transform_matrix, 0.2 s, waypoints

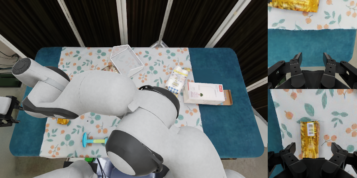R 376 374 88, -1 0 -100, -6 -100 0, 85. L 260 552 136, -1 0 -100, -100 -4 1, 50. Camera 151 -12 834, 37 2 -93, 6 -100 1
right matrix: 0.998 -0.058 -0.007 0.376 -0.058 -0.998 -0.001 0.374 -0.007 0.002 -1.000 0.088; gripper: 0.085
left matrix: 0.040 -0.999 -0.009 0.260 -0.999 -0.040 -0.002 0.552 0.002 0.009 -1.000 0.136; gripper: 0.050

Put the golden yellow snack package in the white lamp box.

right matrix: 0.999 -0.034 0.000 0.379 -0.034 -0.999 -0.004 0.382 0.000 0.004 -1.000 0.084
